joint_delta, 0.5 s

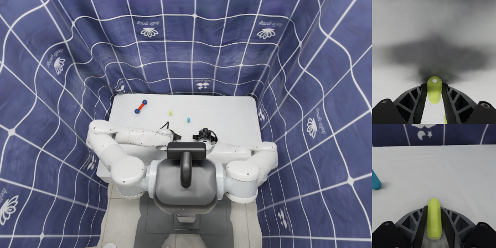R joints -45 -51 -11 -105 77 -17 -72, 416 -106 11, 82 -6 -57, -7 -100 0, 18. L joints 18 -46 29 -112 67 3 -55, 391 105 14, 51 -6 -86, 12 99 0, 18. Camera -177 -8 1230, 47 2 -88, 3 -100 0

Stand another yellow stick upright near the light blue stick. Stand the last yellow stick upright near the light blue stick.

R515514528452554524480486 L476518473479430473494485
